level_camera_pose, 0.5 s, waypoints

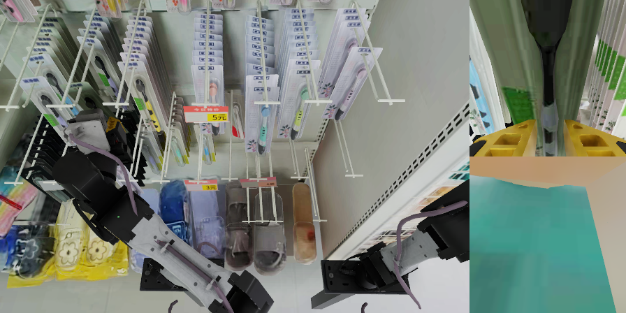R 594 582 412, 2 56 83, 100 2 -4, 94. L -276 553 394, -14 6 99, 99 -2 14, 18. Camera 1371, -2 87 49, 100 2 0
R649646353502556583600502496094 L431638349486506599599498514018

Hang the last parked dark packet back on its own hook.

L431639351487509599599500513000
